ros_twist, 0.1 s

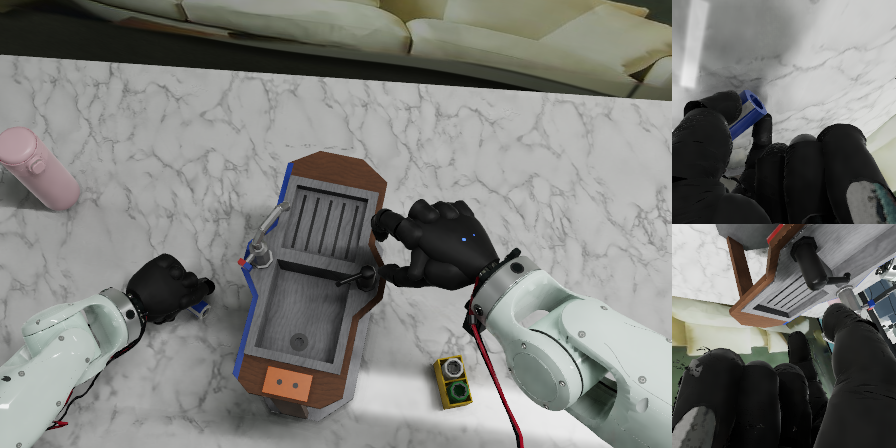R 422 -66 334, -16 84 -53, -99 -17 2, 29, tips 14 -130 188, 11 -165 185, -10 -138 116, 10 -132 107, 20 -121 92. L 423 235 20, -8 -16 -98, 89 -46 0, 22, tips 0 138 191, 2 171 195, -10 135 108, 3 134 100, 19 124 93. Camera 168 -31 1122, 34 3 -94, 8 -100 0

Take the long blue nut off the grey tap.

right_twist: {linear: {x: -0.022, y: -0.044, z: -0.051}, angular: {x: 0.53, y: -0.07, z: -0.51}}
right_gripper: {position: 0.031}
right_thumb: {thumb_x: 0.000, thumb_y: 0.000, thumb_z: 0.000}
right_index: {index_x: 0.000, index_y: 0.000, index_z: 0.000}
right_middle: {middle_x: 0.000, middle_y: 0.000, middle_z: 0.000}
right_ring: {ring_x: 0.000, ring_y: 0.000, ring_z: 0.000}
right_little: {little_x: 0.000, little_y: 0.000, little_z: 0.000}
left_twist: {linear: {x: 0.000, y: 0.003, z: 0.007}, angular: {x: 0.00, y: 0.00, z: 0.00}}
left_gripper: {position: 0.000}
left_thumb: {thumb_x: 0.000, thumb_y: 0.000, thumb_z: 0.000}
left_index: {index_x: 0.000, index_y: 0.000, index_z: 0.000}
left_middle: {middle_x: 0.000, middle_y: 0.000, middle_z: 0.000}
left_ring: {ring_x: 0.000, ring_y: 0.000, ring_z: 0.000}
left_little: {little_x: 0.000, little_y: 0.000, little_z: 0.000}
